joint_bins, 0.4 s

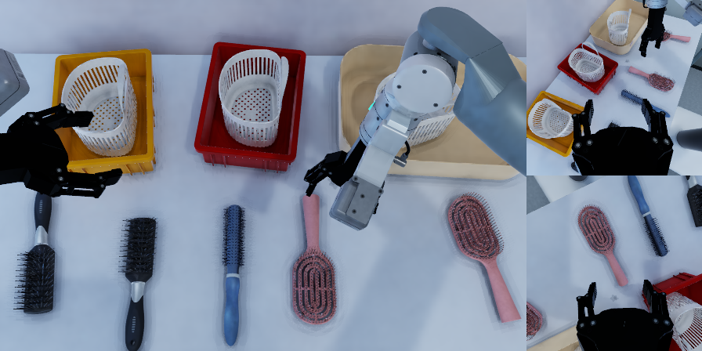R joints 106 33 -111 -75 29 -34 78, 433 -120 171, -19 25 -95, 40 90 16, 72. L joints -49 72 18 -117 -58 59 -46, 412 175 359, 45 -68 -59, -86 -50 -8, 72. Camera 148 -2 852, 43 -1 -90, 1 -100 2

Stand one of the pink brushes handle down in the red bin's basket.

128 106 116 137 112 103 125 255 128 128 128 128 128 128 128 255
